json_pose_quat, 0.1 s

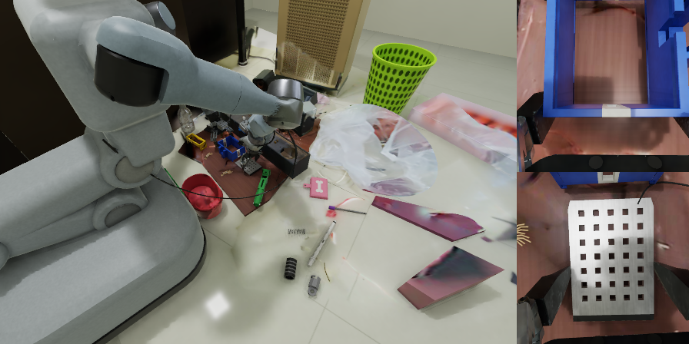R 411 33 14, -1 25 -97, 100 7 1, 82. L 400 209 18, 3 -54 -84, -100 -6 1, 88. Camera -97 -660 893, 43 53 -74, 77 -63 0
{"right": {"position": [0.411, 0.033, 0.014], "rotation": [0.089, -0.676, -0.726, -0.090], "gripper": 0.082}, "left": {"position": [0.400, 0.209, 0.018], "rotation": [0.198, 0.699, -0.656, 0.204], "gripper": 0.088}}

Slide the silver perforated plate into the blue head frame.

{"right": {"position": [0.410, 0.038, 0.019], "rotation": [0.090, -0.671, -0.731, -0.085], "gripper": 0.056}, "left": {"position": [0.399, 0.209, 0.018], "gripper": 0.047}}
